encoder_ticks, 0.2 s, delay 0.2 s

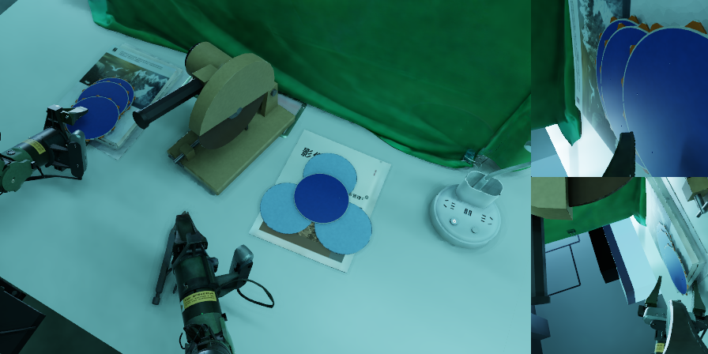R joints 45 96 -21 -3 -61 106, 273 -13 145, 67 72 -19, -31 4 -95, 27. L joints 5 101 -24 -2 -46 92, 377 349 57, 87 13 -48, -48 -7 -88, 67. Camera 106 -265 829, 41 23 -88, 50 -87 1
2558,3142,1810,2008,1350,3252,27,2101,3197,1778,2028,1525,3095,67

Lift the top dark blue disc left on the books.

2558,3142,1810,2008,1350,3252,26,2104,3193,1798,2033,1464,3093,37
